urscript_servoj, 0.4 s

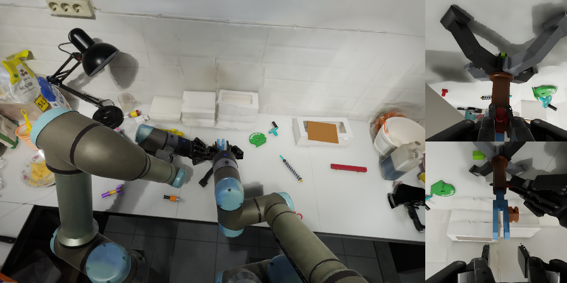R joints 106 -106 147 -191 -99 6, 414 -55 275, 86 9 -51, -10 100 0, 39. L joints 66 -63 129 -195 -141 40, 454 -17 125, 5 -87 -50, 99 10 -7, 14. Camera -96 -38 1053, 56 2 -83, 6 -100 2
servoj([1.8453, -1.8489, 2.5653, -3.3292, -1.7300, 0.0986]) # right
rq_move(141) # right
servoj([1.1538, -1.1035, 2.2582, -3.4051, -2.4634, 0.6993]) # left
rq_move(214) # left

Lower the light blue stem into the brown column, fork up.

rq_move(143) # right
servoj([1.1526, -1.1031, 2.2578, -3.4067, -2.4627, 0.6974]) # left
rq_move(175) # left
